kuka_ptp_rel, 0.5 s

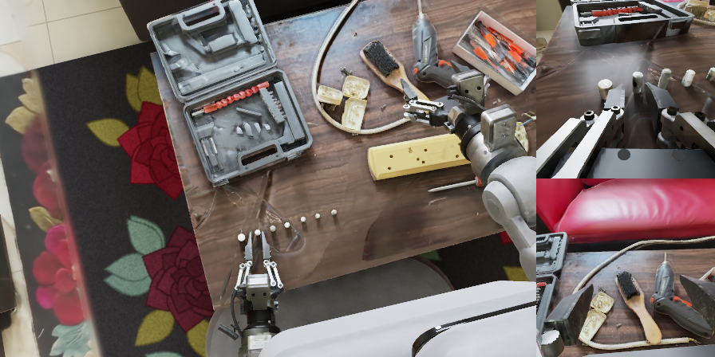R joints -90 69 25 115 19 -27 8, 419 -216 194, 80 11 -59, 14 -99 0, 88. L joints 77 -62 38 -68 -13 -43 -51, 222 121 10, 93 -15 -34, -17 -99 0, 21. Camera 150 118 1274, 14 -3 -99, -22 -98 0

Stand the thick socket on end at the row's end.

L: PTP_REL {A1 1.60, A2 5.29, A3 -0.04, A4 -9.58, A5 -0.76, A6 5.34, A7 0.26}
L: GRIP(25.4)
